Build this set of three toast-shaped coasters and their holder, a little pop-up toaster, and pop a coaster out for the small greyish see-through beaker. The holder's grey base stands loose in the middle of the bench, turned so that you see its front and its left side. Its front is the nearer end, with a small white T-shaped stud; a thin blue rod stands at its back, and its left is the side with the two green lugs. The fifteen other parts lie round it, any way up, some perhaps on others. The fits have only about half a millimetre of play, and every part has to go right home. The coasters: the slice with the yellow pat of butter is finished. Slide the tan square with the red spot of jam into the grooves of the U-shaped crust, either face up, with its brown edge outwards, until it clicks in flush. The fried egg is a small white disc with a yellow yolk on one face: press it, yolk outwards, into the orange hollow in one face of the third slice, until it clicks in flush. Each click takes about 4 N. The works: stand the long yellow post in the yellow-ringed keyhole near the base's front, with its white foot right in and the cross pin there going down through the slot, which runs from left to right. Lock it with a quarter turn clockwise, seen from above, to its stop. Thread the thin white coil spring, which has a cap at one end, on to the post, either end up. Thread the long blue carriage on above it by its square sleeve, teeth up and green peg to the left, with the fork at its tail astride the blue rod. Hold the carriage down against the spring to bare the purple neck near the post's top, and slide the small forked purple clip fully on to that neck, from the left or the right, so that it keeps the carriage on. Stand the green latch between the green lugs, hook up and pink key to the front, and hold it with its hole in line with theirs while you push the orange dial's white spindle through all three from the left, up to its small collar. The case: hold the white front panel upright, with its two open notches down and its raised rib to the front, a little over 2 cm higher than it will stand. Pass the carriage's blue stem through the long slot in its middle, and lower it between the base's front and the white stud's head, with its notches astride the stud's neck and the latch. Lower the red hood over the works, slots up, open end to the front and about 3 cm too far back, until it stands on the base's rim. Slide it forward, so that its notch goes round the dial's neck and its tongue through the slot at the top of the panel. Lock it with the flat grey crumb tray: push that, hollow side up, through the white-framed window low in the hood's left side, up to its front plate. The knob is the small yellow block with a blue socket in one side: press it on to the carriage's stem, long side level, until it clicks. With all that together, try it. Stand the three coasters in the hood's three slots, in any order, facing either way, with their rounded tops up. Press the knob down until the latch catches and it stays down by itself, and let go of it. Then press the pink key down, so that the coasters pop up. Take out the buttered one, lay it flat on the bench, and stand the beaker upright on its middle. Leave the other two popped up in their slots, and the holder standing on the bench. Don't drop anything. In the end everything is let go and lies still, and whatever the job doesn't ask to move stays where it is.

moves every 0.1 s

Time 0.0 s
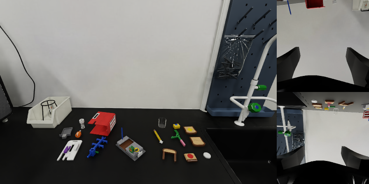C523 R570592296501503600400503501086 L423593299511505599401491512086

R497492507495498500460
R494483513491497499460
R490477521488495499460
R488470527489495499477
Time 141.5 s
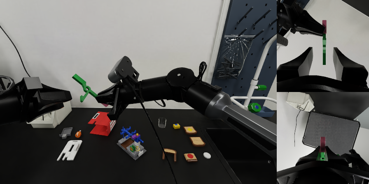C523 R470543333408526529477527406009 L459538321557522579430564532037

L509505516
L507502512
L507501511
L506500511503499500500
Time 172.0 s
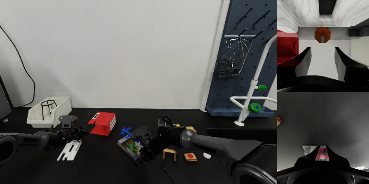C523 R503627355467586539427503432012 L416625401495543590400500495043

L502517497
L502518497
L502520497
L503519496
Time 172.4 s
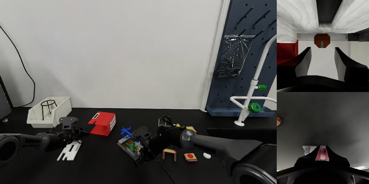C523 R503627355467586539427503432012 L416627401495543590400500494043

L503516496497501500500
L503513496
L503512496
L502512496
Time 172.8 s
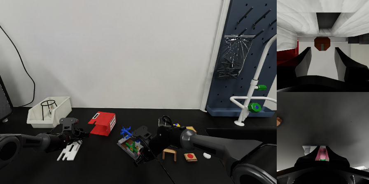C523 R503627355467586539427503432012 L416628401495543590400500495043

L502512496
L502510497
L501507498
L501503499
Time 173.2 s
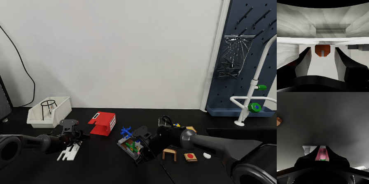C523 R503627355467586539427503432012 L416631400495545589400500495043

hold
hold
L501500500500500500460
L501499500500500500460
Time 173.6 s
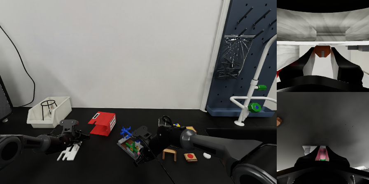C523 R503627355467586539427503432012 L416631400496545589400500495027

L501499500500500500472
L501500500500500500475
L501500500500500500475
L500499500500500500475
L500500500
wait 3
L499489500
L499477500
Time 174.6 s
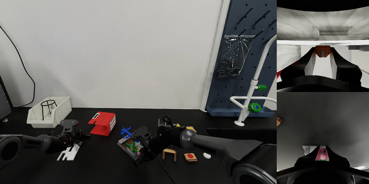C523 R503627355467586539427503432012 L416630400496546589400500495026

L503458498503501500490
L506442497508501500490
L516439491509503500490
L526447484507506500490
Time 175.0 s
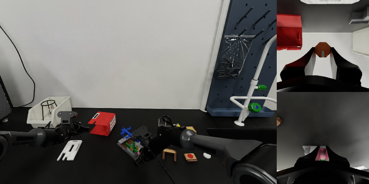C523 R503627355467586539427503432012 L419614398497539592400500497026

L530464482505508501490
L530477482504508501490
L530488481502510502490
L531492481503510503490
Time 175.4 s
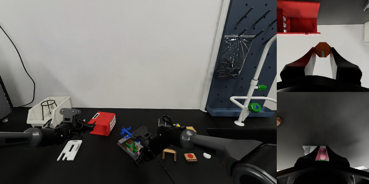C523 R503627355467586539427503432012 L429607392506537593400498507026

L535495480503512502490
L538497479502513502490
L529498484502510501490
L530501483501510501490
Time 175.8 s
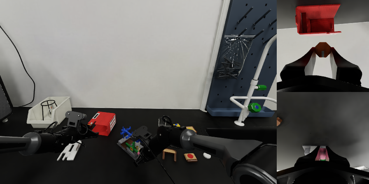C523 R503627355467586539427503432012 L440607385517536592402495520026

L531503482501510501490
L534506480500511500490
L536508479499513500490
L536510479499513500490
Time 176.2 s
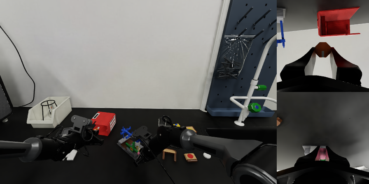C523 R503627355467586539427503432012 L451609378528538588406494533026

L537512478498513500490
L537514478498513500490
L537515478497514499490
L536516478497514499490
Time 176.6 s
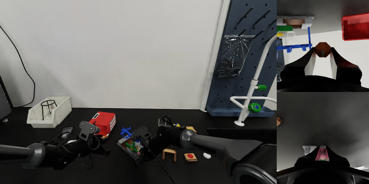C523 R503627355467586539427503432012 L463613370542540582412494548026

L535518478496514498490
L535520479496514498490
L531522481495513499490
L522520486495509499490
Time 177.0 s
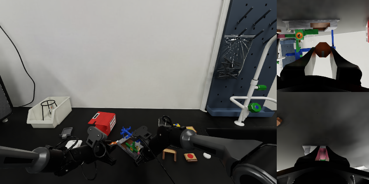C523 R503627355467586539427503432012 L474616363555541573421495562026

L517519488495507499490
L515518490495505499490
L514518491495504499490
L512518492495503500490
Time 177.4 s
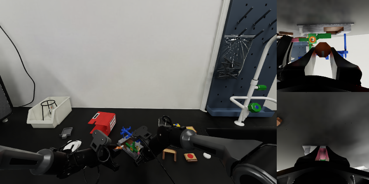C523 R503627355467586539427503432012 L480619359560542568426497568026

L509516494495502500490
L507515495496502499490
L505514496496501499490
L505513496496501499490
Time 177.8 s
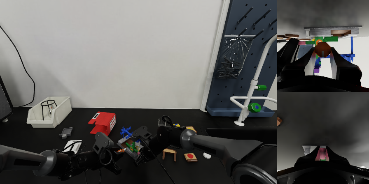C523 R503627355467586539427503432012 L483621358563543565429497570026

L505513496496501500490
L505513496496501500490
L502512498496500500490
L500510500497499499490
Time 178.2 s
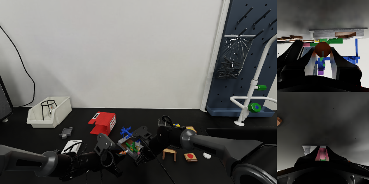C523 R503627355467586539427503432012 L484622356564544563431498572026

L499509501497499499490
L499509501497498499490
L498509501497498500490
L498509501497498500490
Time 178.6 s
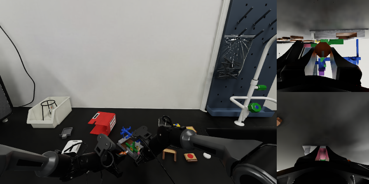C523 R503627355467586539427503432012 L485623356564545562431498573026

L498508502497498499490
L498505502
L499502502
L499499502
